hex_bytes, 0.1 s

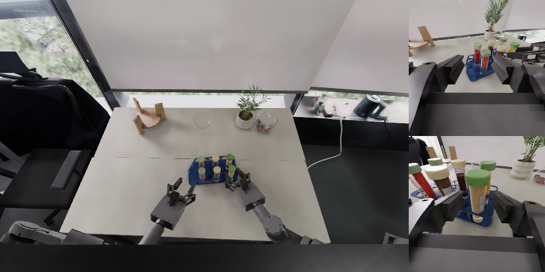R 117 864 425, -35 37 86, 93 1 37, 52. L -92 794 344, 36 36 86, 92 0 -38, 52. Base. Camera 945, -2 80 60, 100 2 0

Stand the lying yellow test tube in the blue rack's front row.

84E8077B77F38167EE4988008008008008008004B9800800800
